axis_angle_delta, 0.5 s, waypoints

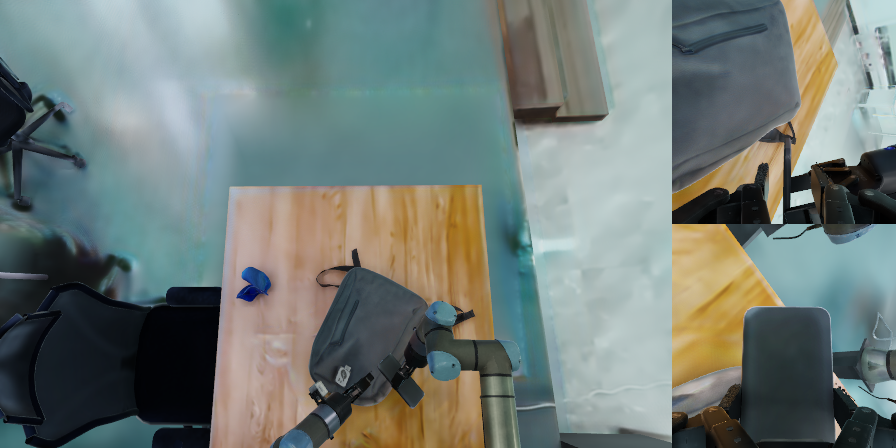R 469 -143 258, -58 29 -76, -51 60 62, 76. L 470 -35 323, 49 -59 -64, 41 -49 77, 38. Camera 548 -8 1710, 27 4 -96, 1 -100 -4

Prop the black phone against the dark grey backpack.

right position: 0.4 1.2 0.8; rotation: 0.56 0.70 -0.44 1.4; gripper: 3.6
left position: 1.0 -1.3 -1.3; rotation: 0.39 -0.43 -0.81 0.4; gripper: 3.8
